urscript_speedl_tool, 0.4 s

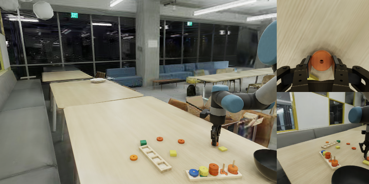R 405 484 881, 0 100 -1, 59 1 81, 34. Camera 509, 0 23 97, 100 1 0

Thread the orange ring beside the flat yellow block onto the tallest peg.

speedl(in_tool([-0.008, -0.013, -0.141, 0.01, 0.00, -0.12]), a=5)
rq_move(254)
